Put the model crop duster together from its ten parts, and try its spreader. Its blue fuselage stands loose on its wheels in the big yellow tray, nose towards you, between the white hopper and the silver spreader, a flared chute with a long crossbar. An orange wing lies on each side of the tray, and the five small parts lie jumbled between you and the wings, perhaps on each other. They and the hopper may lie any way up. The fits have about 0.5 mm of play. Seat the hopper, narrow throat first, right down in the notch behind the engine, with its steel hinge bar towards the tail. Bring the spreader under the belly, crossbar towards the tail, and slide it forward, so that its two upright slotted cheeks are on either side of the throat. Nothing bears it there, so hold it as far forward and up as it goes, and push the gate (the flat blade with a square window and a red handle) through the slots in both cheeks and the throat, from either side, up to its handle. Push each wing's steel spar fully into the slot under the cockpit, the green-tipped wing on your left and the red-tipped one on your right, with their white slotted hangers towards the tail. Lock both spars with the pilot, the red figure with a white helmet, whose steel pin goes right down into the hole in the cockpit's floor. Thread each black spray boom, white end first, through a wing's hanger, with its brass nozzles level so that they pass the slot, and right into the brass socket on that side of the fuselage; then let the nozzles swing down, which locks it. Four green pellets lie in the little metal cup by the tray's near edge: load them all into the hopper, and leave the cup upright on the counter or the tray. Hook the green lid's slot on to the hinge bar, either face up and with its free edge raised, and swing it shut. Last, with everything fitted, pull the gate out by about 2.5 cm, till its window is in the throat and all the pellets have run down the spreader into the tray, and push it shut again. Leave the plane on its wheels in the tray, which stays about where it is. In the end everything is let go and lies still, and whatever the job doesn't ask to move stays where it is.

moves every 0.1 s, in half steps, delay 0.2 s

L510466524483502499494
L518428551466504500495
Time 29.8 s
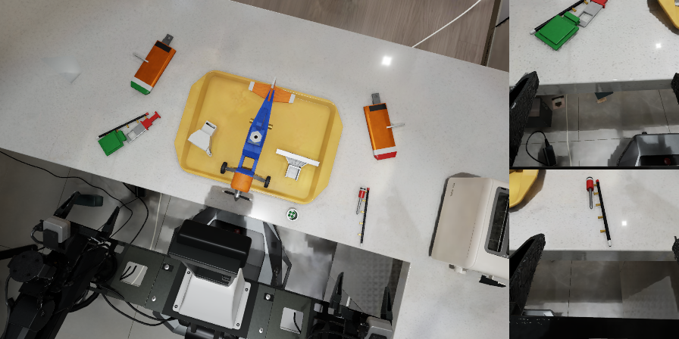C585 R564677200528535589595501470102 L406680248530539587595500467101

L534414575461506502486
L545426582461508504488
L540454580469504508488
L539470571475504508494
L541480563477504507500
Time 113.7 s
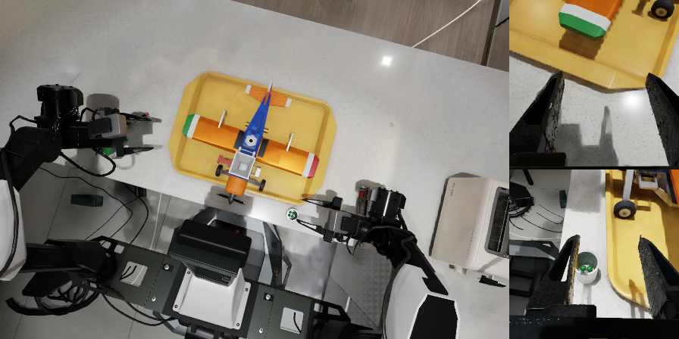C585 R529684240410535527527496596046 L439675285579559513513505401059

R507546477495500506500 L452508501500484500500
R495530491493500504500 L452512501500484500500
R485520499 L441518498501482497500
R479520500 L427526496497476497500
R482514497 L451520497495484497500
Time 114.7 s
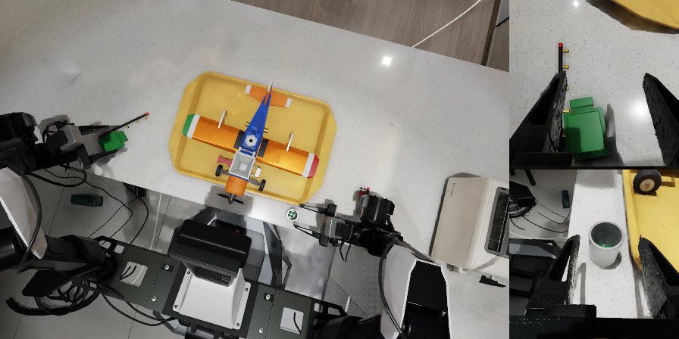C585 R529695236409533526527499596046 L411684285574556537541506409057

L466530500499490498500
L466534498499488496500
L472530498499490496500
L479522498499492498500
L483518499499494498500
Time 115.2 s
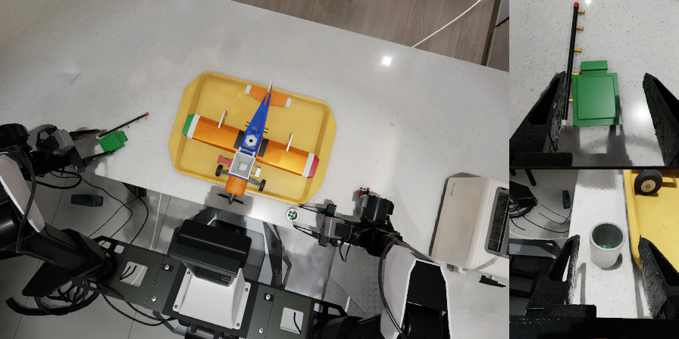C585 R528695236409533526527499596046 L403692285571555544550504413057

L491510499
L500510500
L508510504
L509512503
L511512503
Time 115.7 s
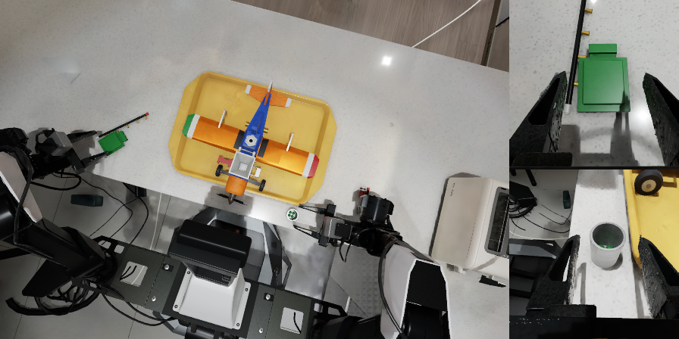C585 R528695236409533526527499596046 L401695286570554546553504415057

L511514503
L508510499
L506504498
hold
hold
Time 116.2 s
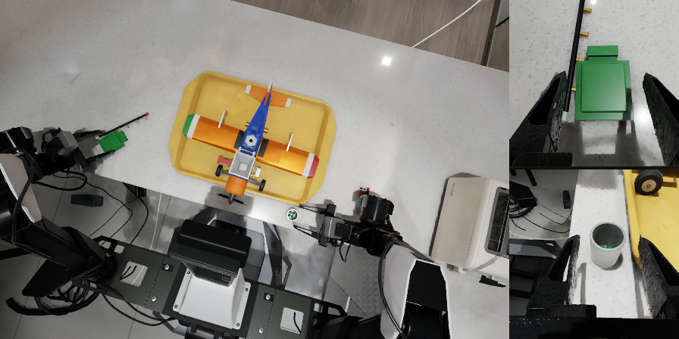C585 R528695236409533526527499596046 L402697286570554546552504415057

hold
R490506503498500501500 L508512504494500502500
R482512504 L511520507490498503500
R482514504499500498500 L513522506492500501500
R485510500 L509516503494500500500
R488508502 L507514502
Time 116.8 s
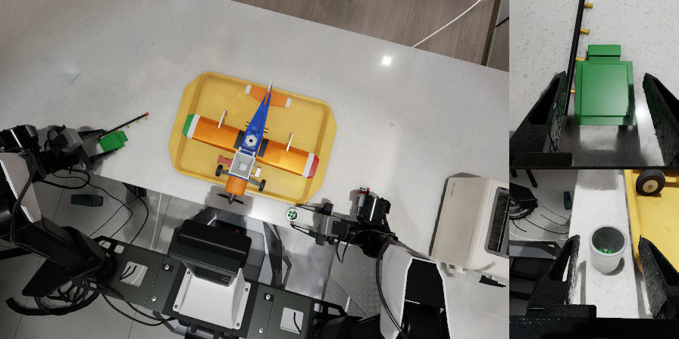C585 R526697236409533525527501596046 L403700288569557544553501415057

R490510501 L509512503
R490512503 L509512503
R489512504 L511512503
R489510504 L509512503
R494506500500500500460 L506512498496500501460
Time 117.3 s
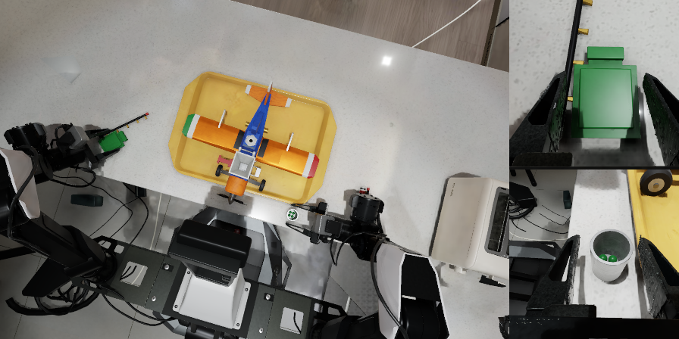C585 R523699237409533526527501596046 L405702289569558544553501415057

R497502499500502500460 L503510495494500500460
R500502500500502500470 L500510494494498500460
R500502500502500499471 L500510494494498500460
R502502499500500500471 L500510494494498500460
L500510494
